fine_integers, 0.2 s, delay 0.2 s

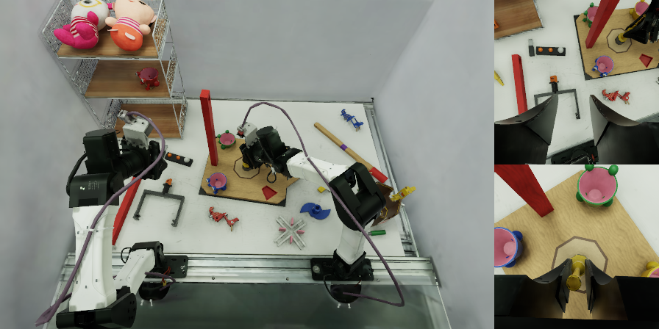R 380 15 91, 52 61 -60, 76 -65 1, 17. L 234 273 293, 76 -31 -57, -31 -95 11, 45. Camera -160 31 953, 51 -2 -86, 1 -100 3
38036,1495,9089,-22834,-10641,-11460,1685,23386,27330,29281,25701,-3329,13108,4549

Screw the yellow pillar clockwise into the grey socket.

38291,432,8510,-26624,-3730,-13481,0,23359,27324,29289,25706,-3330,13096,4540
